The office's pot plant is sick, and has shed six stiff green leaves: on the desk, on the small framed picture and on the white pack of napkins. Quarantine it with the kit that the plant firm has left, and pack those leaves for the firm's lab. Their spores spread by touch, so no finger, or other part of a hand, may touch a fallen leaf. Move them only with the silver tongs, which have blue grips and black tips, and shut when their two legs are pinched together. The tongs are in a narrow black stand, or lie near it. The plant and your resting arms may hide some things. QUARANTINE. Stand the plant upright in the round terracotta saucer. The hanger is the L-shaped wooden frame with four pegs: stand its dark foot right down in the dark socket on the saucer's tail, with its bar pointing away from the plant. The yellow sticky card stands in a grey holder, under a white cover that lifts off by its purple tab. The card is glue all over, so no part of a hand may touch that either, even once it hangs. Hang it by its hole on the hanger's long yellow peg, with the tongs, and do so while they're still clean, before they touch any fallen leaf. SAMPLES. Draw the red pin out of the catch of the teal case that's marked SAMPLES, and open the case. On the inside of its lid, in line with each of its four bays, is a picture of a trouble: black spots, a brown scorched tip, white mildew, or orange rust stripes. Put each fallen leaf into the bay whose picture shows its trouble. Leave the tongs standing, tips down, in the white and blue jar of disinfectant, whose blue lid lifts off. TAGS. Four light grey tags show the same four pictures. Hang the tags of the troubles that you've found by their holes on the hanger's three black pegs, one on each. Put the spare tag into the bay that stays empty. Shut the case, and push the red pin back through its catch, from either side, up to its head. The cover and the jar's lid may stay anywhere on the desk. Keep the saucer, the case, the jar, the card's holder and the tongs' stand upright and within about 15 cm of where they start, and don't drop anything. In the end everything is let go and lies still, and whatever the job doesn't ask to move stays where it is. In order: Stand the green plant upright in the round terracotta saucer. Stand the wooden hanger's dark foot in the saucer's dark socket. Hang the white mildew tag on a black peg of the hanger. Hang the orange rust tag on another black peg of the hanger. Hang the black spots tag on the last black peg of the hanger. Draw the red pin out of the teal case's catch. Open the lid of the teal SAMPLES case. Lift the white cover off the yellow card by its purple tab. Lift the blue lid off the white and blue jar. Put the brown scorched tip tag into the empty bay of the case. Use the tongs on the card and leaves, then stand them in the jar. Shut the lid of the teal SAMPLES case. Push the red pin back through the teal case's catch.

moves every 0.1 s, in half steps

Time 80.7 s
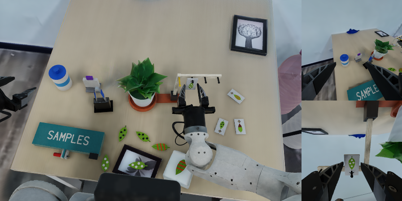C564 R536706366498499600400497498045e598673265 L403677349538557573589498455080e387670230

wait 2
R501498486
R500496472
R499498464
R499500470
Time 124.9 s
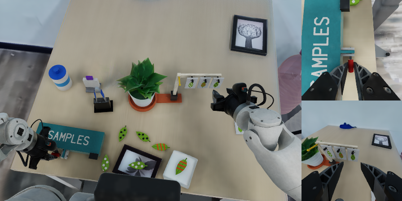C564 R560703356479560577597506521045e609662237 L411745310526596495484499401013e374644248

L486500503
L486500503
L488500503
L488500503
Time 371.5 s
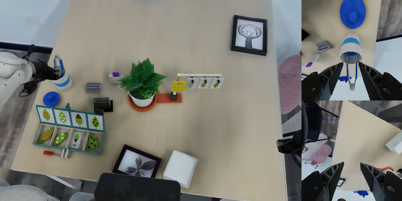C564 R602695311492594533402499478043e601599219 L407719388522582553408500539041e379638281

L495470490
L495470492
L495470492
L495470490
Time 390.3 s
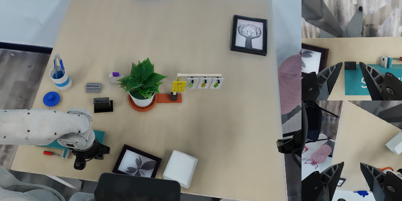C564 R602695311492594533402499478043e601599219 L448737307498600492401499514046e386628293

L502472502
L502474504
L502486504
L502496502
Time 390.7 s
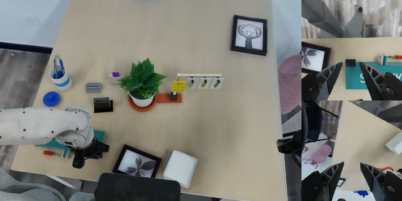C564 R602695311492594533402499478043e601599219 L448733308498600492401499514046e385627290

hold
hold
L490496503502490498500
L478496504502478496500
L476496504502478496500
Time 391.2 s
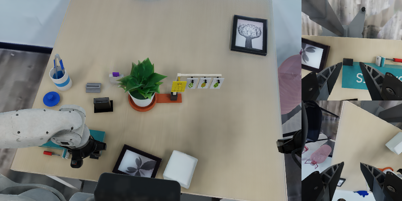C564 R602695311492594533402499478043e601599219 L446733308501600493400501505046e382628285

L476496502502478496474
L474496504502476496474
L472496504502474496485
L482498503500484498500
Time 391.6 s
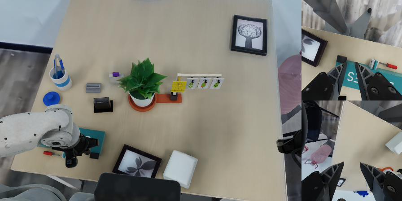C564 R602695311492594533402499478043e601599219 L441732309504600495401503491021e377631276

L482498502500484498500
L474498504502478496500
L472498504502474496500
L472498504500474496500
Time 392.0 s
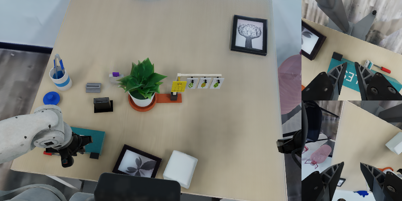C564 R602695311492594533402499478043e601599219 L436732309507600495403506475020e374636266

L472498504500472496500
L470498506502474496500
L472498506502474496500
L472498506502472496500
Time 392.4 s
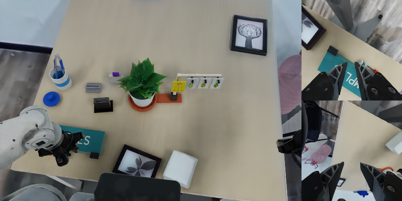C564 R602695311492594533402499478043e601599219 L430731310511599497410509457020e373641255

L472498506502474498500
L472500504502474498500e501504464
L470500505502472496500e501500466
L470504499500474498500
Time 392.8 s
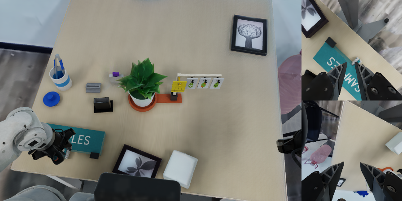C564 R602695311492594533402499478043e601599219 L425731311513599501420511441020e374643247

L472504500500474498500
L472504500502472496500
L472504502502474498500
L472504502502474498500
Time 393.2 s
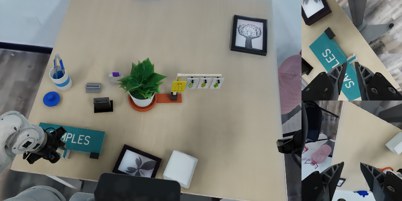C564 R602695311492594533402499478043e601599219 L419732311514599505432513428020e375645241

L472504500502472496500
L474504500502474496500
L474506502502474498500e504496480
L474506502502474498500e502494482
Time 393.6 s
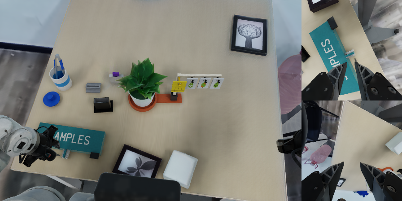C564 R602695311492594533402499478043e601599219 L414733312515598509447516416020e376647235

L474506498500476498500
L476506500502476496500
L478506502502478496500
L480506502502480498500
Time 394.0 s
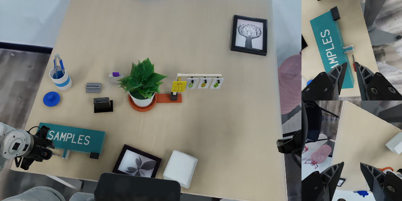C564 R602695311492594533402499478043e601599219 L410734312516598512462517409020e377647231

L482504503502482498500
L488502501500490498500
L490502501502490498500
L488504503502488498500
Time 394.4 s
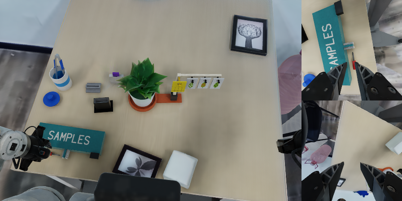C564 R602695311492594533402499478043e601599219 L408734312516598514469518407020e378648229

L486504503502486498500e500494496
L488504501502488498500e500492496
L488504497500490500500
L490504499500490500500
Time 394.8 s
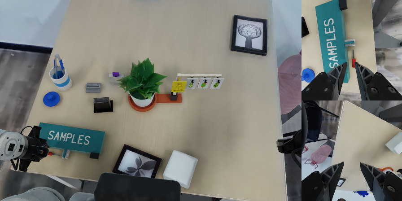C564 R602695311492594533402499478043e601599219 L405735312516597517478520405020e378647228

L492504501500492498500
L494506501500494498500
L494508501
L496510500
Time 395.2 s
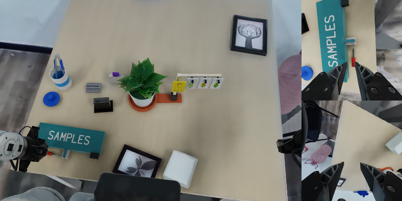C564 R602695311492594533402499478043e601599219 L404736312516597517481520404020e378647228

L496510500500496500500
L498510500
L498510500
L496510500500498500500
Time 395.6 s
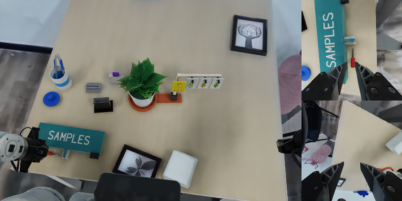C564 R602695311492594533402499478043e601599219 L404738312516597517482520404020e378647228

L496506502
hold
hold
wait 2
L498508502
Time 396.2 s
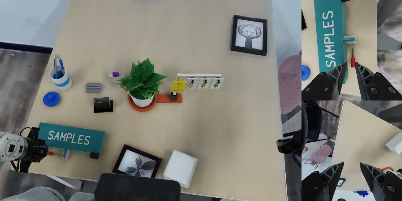C564 R602695311492594533402499478043e601599219 L404739312516597518483520404020e378648229

L498516502
L498518500500502500500
L498512500
L498510500
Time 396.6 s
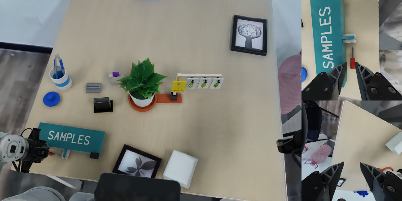C564 R602695311492594533402499478043e601599219 L403741313516597518483520404020e378648230

L500512500
L500512500
L500510500
L498510500
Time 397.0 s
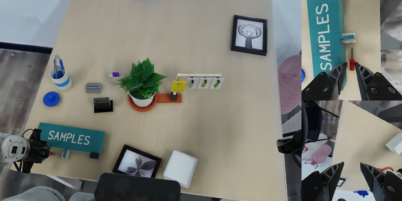C564 R602695311492594533402499478043e601599219 L403744313516597518482520404020e377648231

L498510498
L500508500
L500508500
L498508500
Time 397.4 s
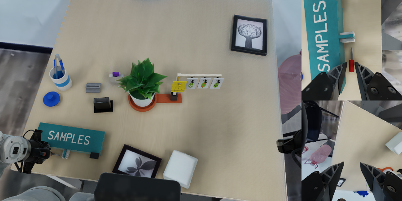C564 R602695311492594533402499478043e601599219 L403746313516597518483520404020e377648232

L498506500
hold
L500502500500500500495
L500502500500500500495
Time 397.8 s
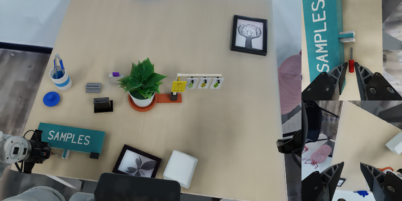C564 R602695311492594533402499478043e601599219 L403746313516597518482520404018e377648232

L500500498500500500495
L500500498500500500495
L500500498500500500495e498492504
L500500500500500500495
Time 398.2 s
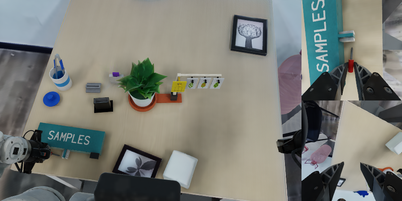C564 R602695311492594533402499478043e601599219 L403746313516597518483521404014e377647232

L500500498500500500495
L500500500500500500509
L500496500500500496500
L502492500499500490500
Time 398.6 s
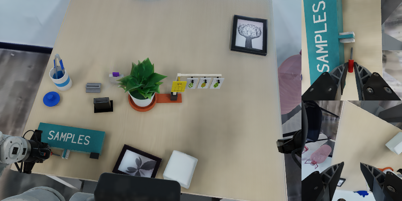C564 R602695311492594533402499478043e601599219 L404746313519597517483521404014e377647232

L500492498497498484500
L500494498496496478500
L500496502499496486500
L500498502
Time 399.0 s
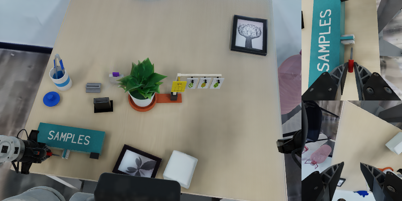C564 R602695311492594533402499478043e601599219 L404745312529595516486520403014e377648231

L506498501
L506498501
hold
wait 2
L506500499500494498500
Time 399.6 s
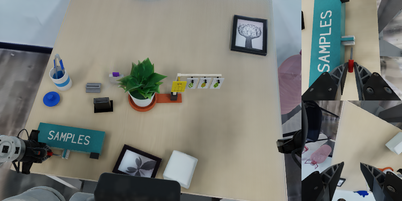C564 R602695311492594533402499478043e601599219 L405745312529595516486520403014e377648231

L508500499498488498500
L510500499498492498500
L510500499
L510500499
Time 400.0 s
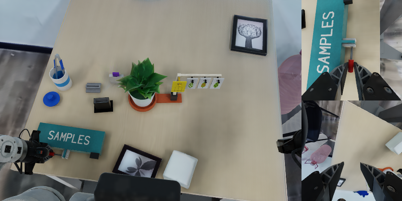C564 R602695311492594533402499478043e601599219 L407745312529594516492519402014e377648231

L510500499
L512498499
L512498499
L510500499
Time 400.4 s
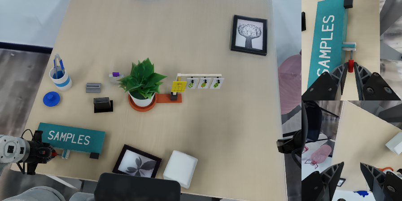C564 R602695311492594533402499478043e601599219 L409744311529594516492519402014e377648231

L508502499
L510500499
L510500499
L508500499
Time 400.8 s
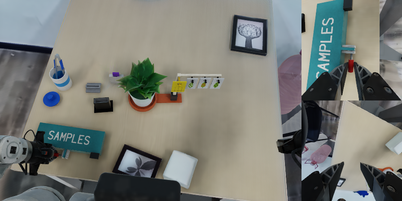C564 R602695311492594533402499478043e601599219 L411745311529594516492519402014e377648231

L508500499
L510500499
L510500501
L508500501e495490508
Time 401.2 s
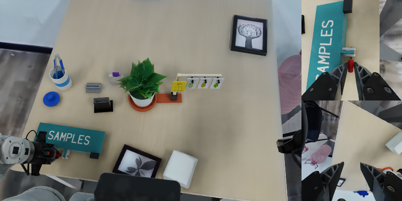C564 R602695311492594533402499478043e601599219 L413745311529594516492519402014e377648231

L508500499
L510500497
L510500499
L510500499
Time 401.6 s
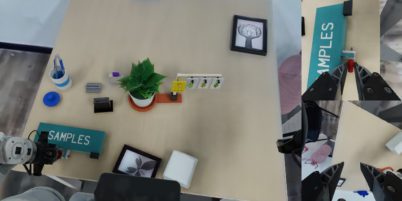C564 R602695311492594533402499478043e601599219 L414745311529594516492519402014e377647232

L506500499
hold
hold
hold
L502500500500500500514
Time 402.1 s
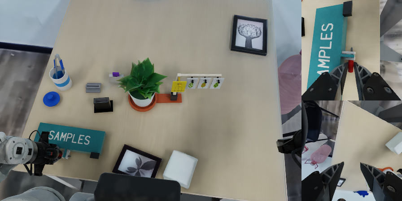C564 R602695311492594533402499478043e601599219 L415745311529594516492519402016e377647232

L500500500500500500507
hold
hold
hold
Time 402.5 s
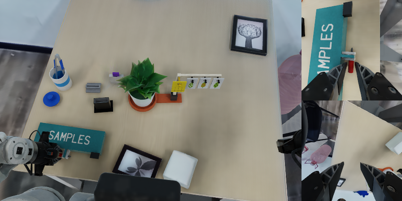C564 R602695311492594533402499478043e601599219 L415745311529594516492519402021e377647232

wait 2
L496488498
L494476497
L494472497
L494472497
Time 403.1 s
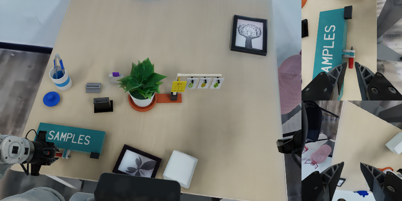C564 R602695311492594533402499478043e601599219 L413740310529594516492519402021e378647229

L492472497
L492472497
L496480498
L496480500
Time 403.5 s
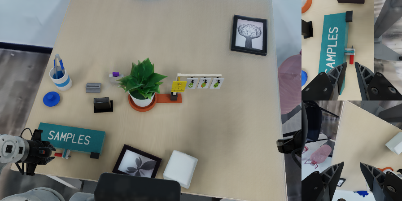C564 R602695311492594533402499478043e601599219 L412736309529594516492519402021e379646226

L494474501e499488494
L492470503e501488494
L494482501
L494480501
